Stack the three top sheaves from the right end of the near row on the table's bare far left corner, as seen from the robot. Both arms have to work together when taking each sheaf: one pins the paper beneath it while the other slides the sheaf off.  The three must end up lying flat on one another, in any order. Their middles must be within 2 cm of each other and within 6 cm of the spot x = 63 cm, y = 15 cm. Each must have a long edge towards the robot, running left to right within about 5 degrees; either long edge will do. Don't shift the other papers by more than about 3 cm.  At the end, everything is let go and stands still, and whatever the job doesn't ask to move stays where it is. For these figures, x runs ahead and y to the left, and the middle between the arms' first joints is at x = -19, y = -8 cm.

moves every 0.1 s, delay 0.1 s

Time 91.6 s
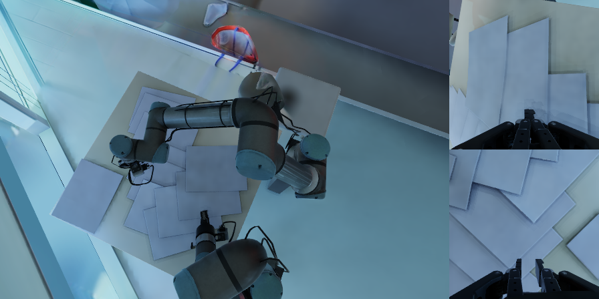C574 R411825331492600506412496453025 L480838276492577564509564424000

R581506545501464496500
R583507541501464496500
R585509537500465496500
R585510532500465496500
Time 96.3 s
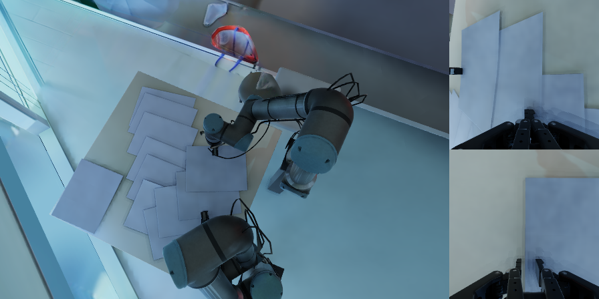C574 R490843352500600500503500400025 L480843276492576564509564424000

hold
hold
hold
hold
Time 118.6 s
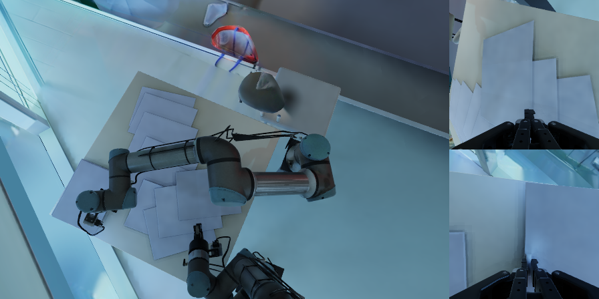C574 R372839283484599507408483536009 L475829262492577564509564424000

R499504502
R498504502
R498503502
R499502502
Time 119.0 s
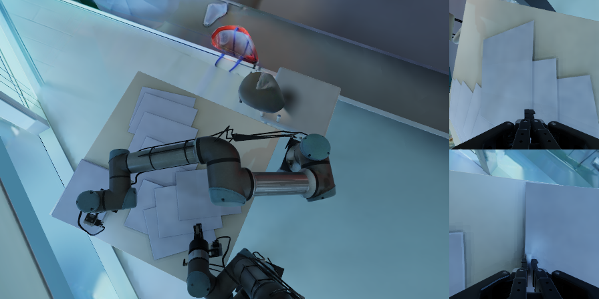C574 R372840283484599507408483536009 L475829262492577564509564424000

R499501502
hold
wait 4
R500498500500500500526
R500496500500500500526
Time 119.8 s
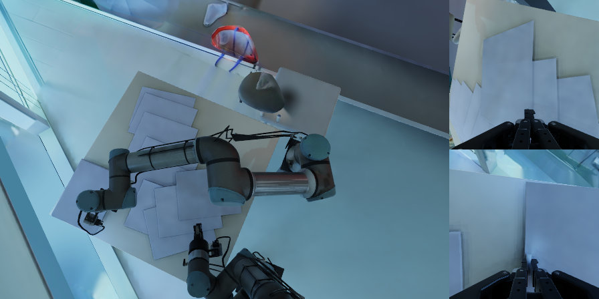C574 R372840283484599507408483536009 L475829262492577564509564424000

R511478503500500500526
R523461506500500500526
R533444509500500500522
R540434510500500500506
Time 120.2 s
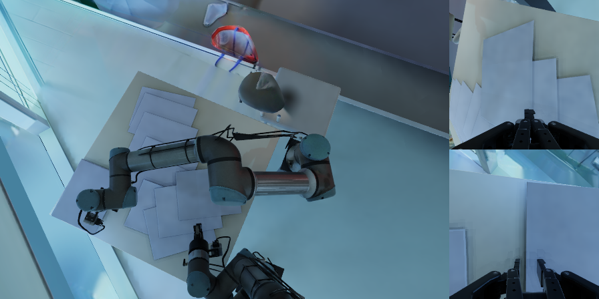C574 R374837284484599507408483536032 L475829262492577564509564424000

R544429511
R546427512
R547426512
R547425512
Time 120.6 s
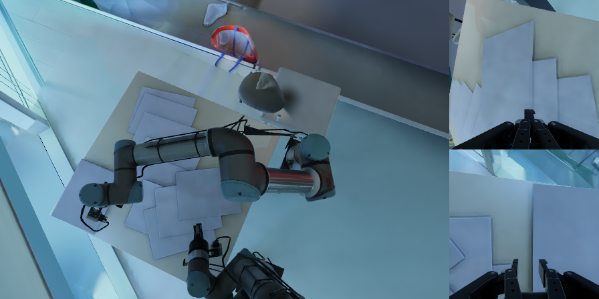C574 R383821287484599507408483536035 L475829262492577564509564424000

R547425512
R547425512
R537443509
R526461506
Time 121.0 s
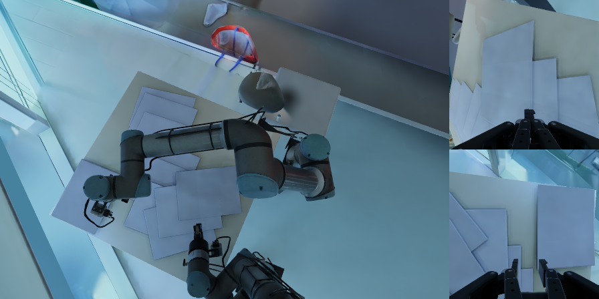C574 R394803290484599507408483536035 L475829262492577564509564424000

R516477503
R509488501
R505494500
R502497499
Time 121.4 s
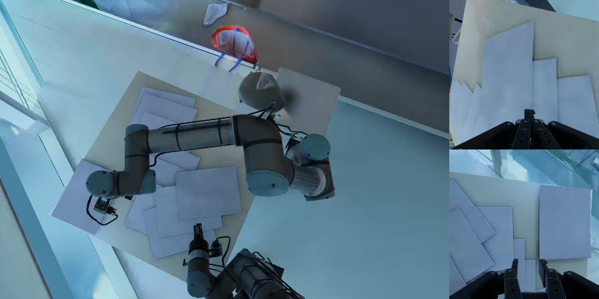C574 R399796291484599507408483536035 L475829262492577564509564424000

hold
hold
R499502499
R499502499
R499502499
R499502500
R499502500
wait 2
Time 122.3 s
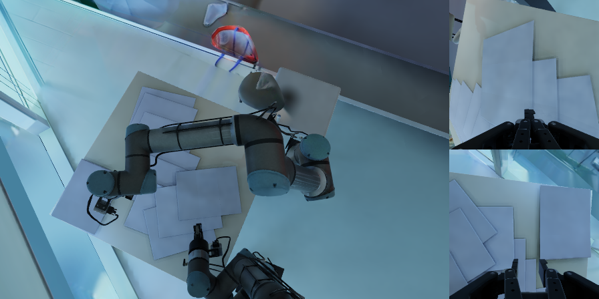C574 R399795291484599507408483536035 L475829262492577564509564424000

hold
hold
hold
hold
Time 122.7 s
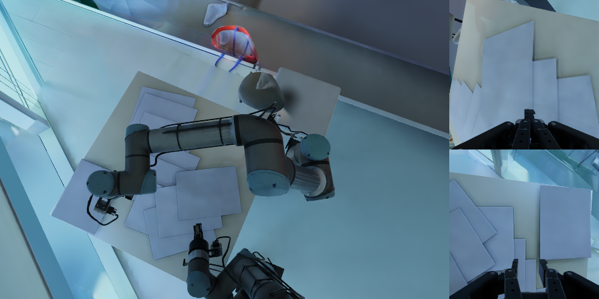C574 R399796291484599507408483536035 L475829262492577564509564424000

hold
hold
hold
hold
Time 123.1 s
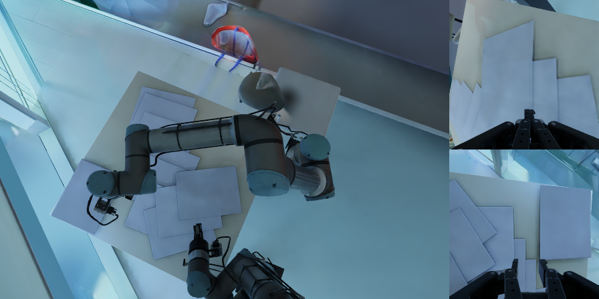C574 R399796291484599507408483536035 L475829262492577564509564424000

hold
hold
hold
hold
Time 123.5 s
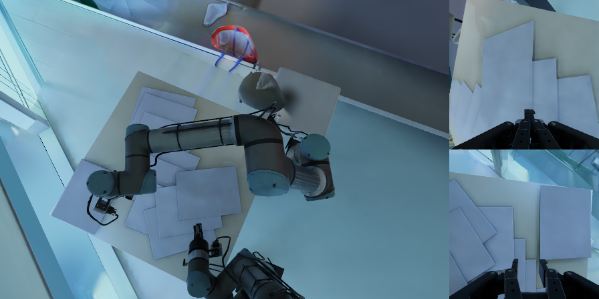C574 R399796291484599507408483536035 L475829262492577564509564424000

done
